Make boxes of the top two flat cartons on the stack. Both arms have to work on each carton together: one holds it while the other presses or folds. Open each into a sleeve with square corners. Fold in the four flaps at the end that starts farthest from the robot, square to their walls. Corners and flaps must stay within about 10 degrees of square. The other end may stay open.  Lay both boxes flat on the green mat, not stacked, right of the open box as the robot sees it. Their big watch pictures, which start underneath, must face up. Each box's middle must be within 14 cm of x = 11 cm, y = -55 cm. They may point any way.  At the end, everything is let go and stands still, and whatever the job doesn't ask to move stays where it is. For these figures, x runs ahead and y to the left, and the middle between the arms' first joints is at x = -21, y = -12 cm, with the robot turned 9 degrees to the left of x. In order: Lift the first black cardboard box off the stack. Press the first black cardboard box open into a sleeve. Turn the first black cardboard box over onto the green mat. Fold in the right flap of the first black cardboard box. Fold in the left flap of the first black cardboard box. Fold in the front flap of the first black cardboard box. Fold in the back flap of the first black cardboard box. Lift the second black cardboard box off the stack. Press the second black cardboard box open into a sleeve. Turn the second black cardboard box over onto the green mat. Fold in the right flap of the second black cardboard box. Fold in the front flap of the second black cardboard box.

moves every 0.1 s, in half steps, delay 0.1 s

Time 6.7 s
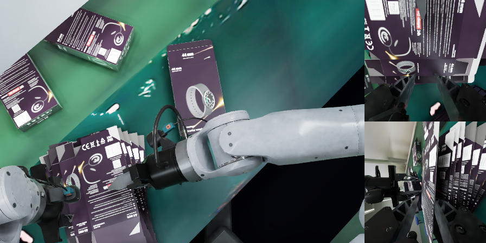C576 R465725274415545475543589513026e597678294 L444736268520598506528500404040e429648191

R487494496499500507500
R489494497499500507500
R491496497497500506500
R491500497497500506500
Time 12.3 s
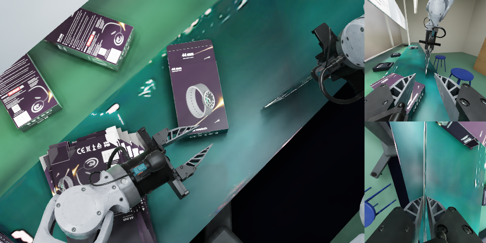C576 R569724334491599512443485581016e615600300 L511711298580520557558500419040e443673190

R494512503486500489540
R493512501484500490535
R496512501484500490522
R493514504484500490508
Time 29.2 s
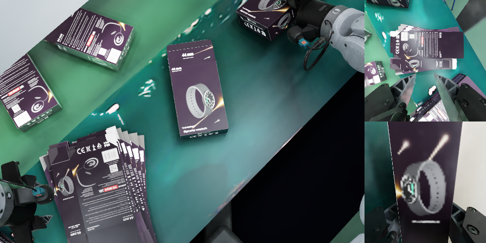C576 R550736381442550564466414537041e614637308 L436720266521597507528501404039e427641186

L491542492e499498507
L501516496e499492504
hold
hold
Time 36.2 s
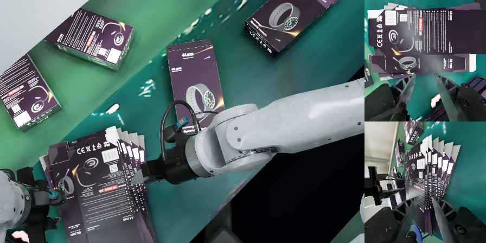C576 R477732278428567480564574518026e597667306 L438736267520598506527500404039e428646191

R500514497 L517502503
R500510497 L520502503
R500508497 L520502503
R500506497 L518502501
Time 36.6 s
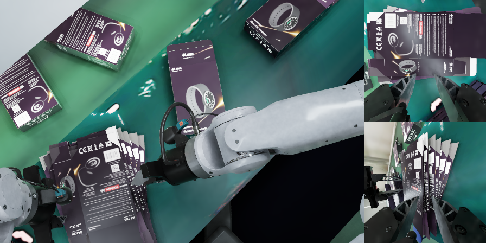C576 R477734278429567480564574518026e597668305 L441736267520598506527500404039e428646192

R500506497 L516502501
R500504497 L510502501
R501502496 L508502500
L511502500
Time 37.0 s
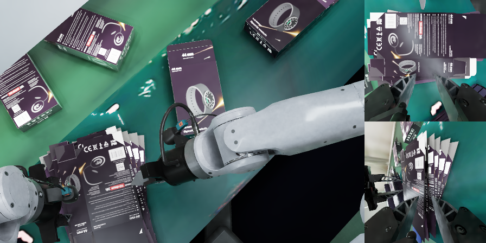C576 R477735278429567480565574518026e596668305 L443736268520598506527500404039e428646192

L514502500
L511502500
L507502499
L504502499
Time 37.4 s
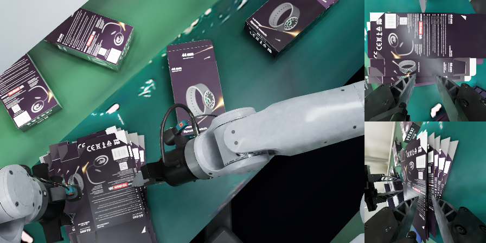C576 R477735278429567480565574518026e596668305 L445736268520598506527500404039e428647192

L504502499
hold
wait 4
R493500499
R486500494
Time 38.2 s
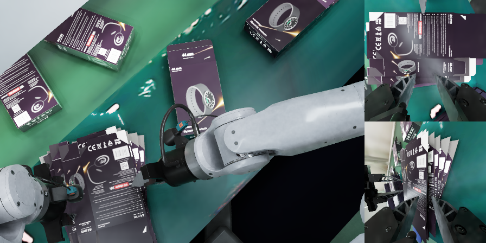C576 R477735277429567479564574518026e596668305 L445737268520598506527500404039e428647192

R484500496
R486498497
R490494501501502504500
R492492503500502508500
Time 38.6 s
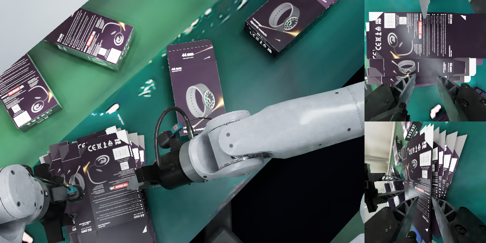C576 R474734276428566480563575518026e595670304 L445737268520598506527500404039e428647192

R490478499494500514500
R487468499494500520500
R477472500495502523500
R476482496494502520500
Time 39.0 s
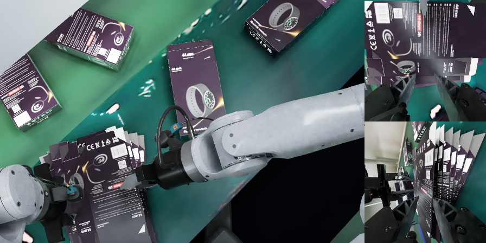C576 R470728275419554477552584515026e596670304 L445737268520598506527500404039e428647192

R480490497494500514500
R482492496496500513500
R482494499499502510500
R484496499497502509500
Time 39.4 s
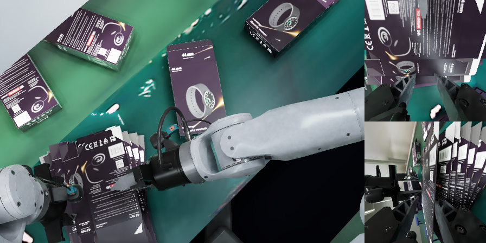C576 R467726274414545476544589513026e595672302 L445737268520598506527500404039e428647192

R486496500497500509500
R490498499
R490498499499500504500
R489498500499500507500
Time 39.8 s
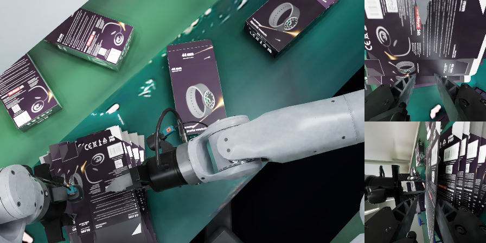C576 R464725273412541475539591511026e594673302 L445737268520598506527500404039e428647192

R489502500499500507500
R491504497
R496502499
hold
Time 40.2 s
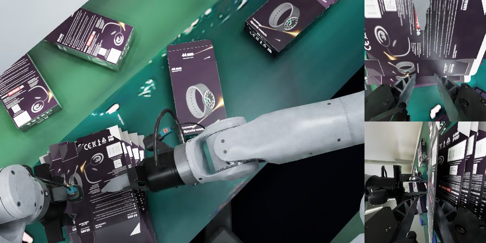C576 R463726273411538475536593511026e593675301 L445737268520598506527500404039e428646192

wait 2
R499500501499500501494 L491490497
R499500501499500501494 L482480496
R500500500500502500488 L472464495
R500500500500502500489 L466452495
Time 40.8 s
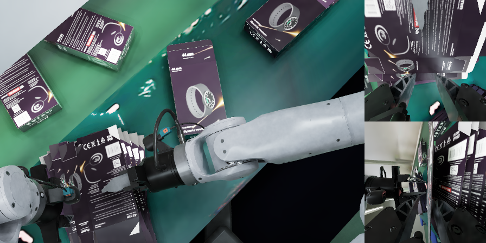C576 R463726273411538475536593510017e593674302 L443733267521598505527499404039e428645191

R510464507510490496491 L473448499
R520430514521478493493 L483452500
R534410537531470494495 L499452501503498497500
R551418545535466490500 L506450503506496494500
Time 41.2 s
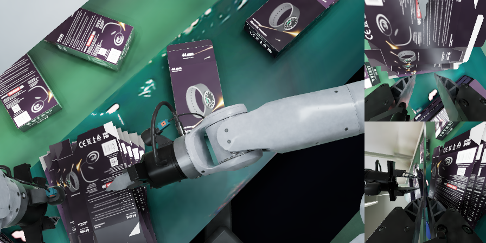C576 R467715274417545467538589526004e596666306 L440724266522597505527499404039e427641188

R561432558538464490500 L523458505508494489500
R564438560540464491500 L538466507510494482500
R574458565540466488504 L552476510513494476500e500496477
R580468562540464488500 L558482509514492474500e501500476
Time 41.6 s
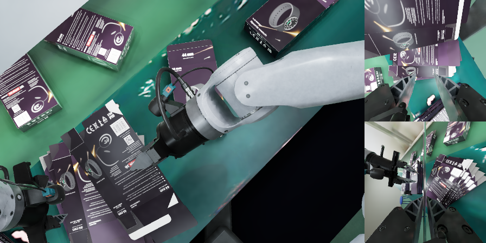C576 R481704283432561459532575558004e602650312 L449717268534593514532503405039e427640184

R587488563540464488500 L558484504513492476500
R592498563538466490500 L561484507511492474500
R598504560537466488500 L562484508511494474500
R602504559538466487500 L562484508514494474500
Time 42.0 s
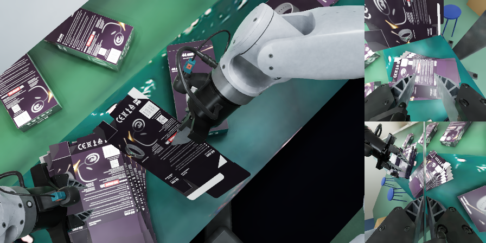C576 R501703295450577461517552583004e609637311 L462713270550583524537504407039e427642179

R601504557537466486500 L561486509514492474500
R599504556537464486500 L559488511511492474500
R599504556535464487500 L558490518511494474500
R598504554535466487500 L558494524513494476500
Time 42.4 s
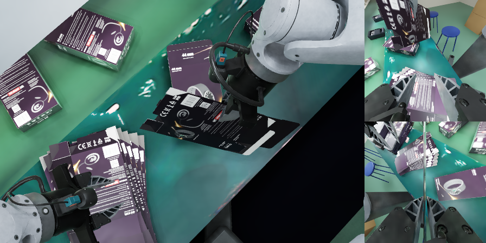C576 R521705306467590473494527596004e615624307 L475710273563570534543505410039e429646177

R601504554535466487500 L558500532511492477500
R602504550535464487500 L558502535511494477500
R606506552535464484500 L557502539511494477500
R608506547534464483500 L555502541510494479500
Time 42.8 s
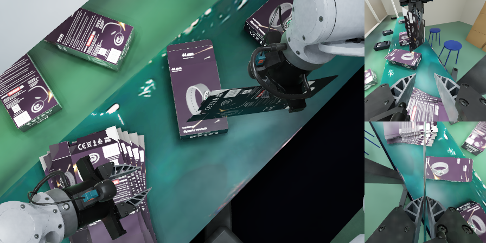C576 R541706318480598492469502595004e620611300 L486710280571555543549505413039e431653179

R605520550531468486500 L555502541510494479500e520550520
R604534552527472487500 L555502541511494477500e523552520
R597554550523478489500 L555504541513494476500
R589566552518484490500 L557504539510494476500
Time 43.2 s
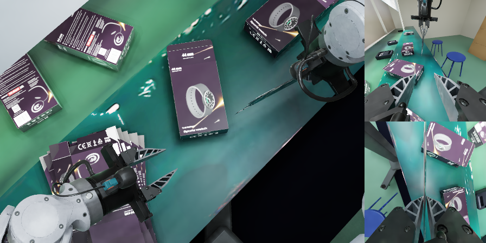C576 R560712329487599510448484584004e620601294 L498711289577539550553504415039e435662183

R562560531510490493500 L554504539508492477500
R537550514504494496500 L554502539510494479500
R514536500 L546502534510496482500
R506528497 L538502529507496484500
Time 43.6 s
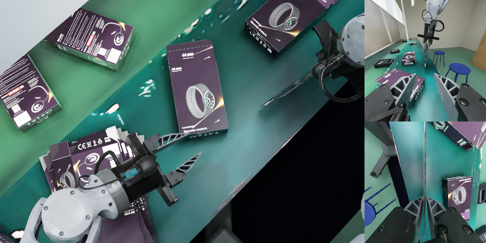C576 R569722335490598515443482580004e619601296 L509711296580524555557501418039e439669188

R500514497 L519502515503496491500
R504506499 L506498506
R506504500 L497498503
R506504500 L496498501
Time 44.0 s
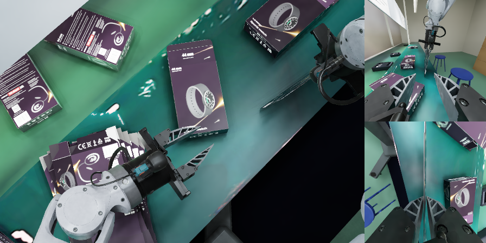C576 R568724334489598515443482580004e619603297 L512711298580520557558500418039e442672190

R506502500 L496498501
R506502500 L496498501
R506502500
R506502500
R506502500
R506502500
R506502500
R506502500
R506502500
R506508500491500494540
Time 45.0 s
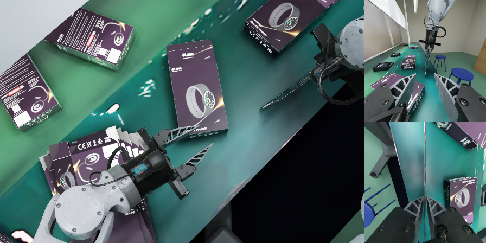C576 R568724334489598515443482580004e619604298 L511711298580520557558500419039e442672190

R506512500486500489540
R496512501484500490540
R493512499484500490535
R493512501483500489522
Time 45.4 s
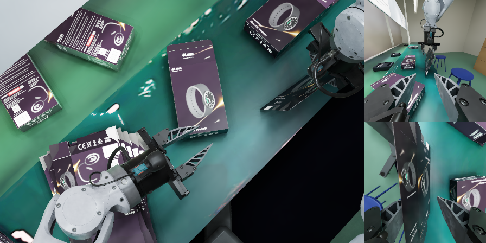C576 R570726334498600504442496581062e618609301 L511711298580520557558500419039e442672190

R492514500483500489508
R493514501484500490500
R493514499483500492500
R492512500490500496500
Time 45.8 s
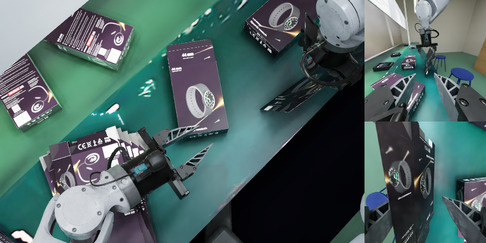C576 R570728334508599491443511581070e617617305 L511711298580520557558500419039e442672190

R490510499
R497506497
R500506500
R500506500
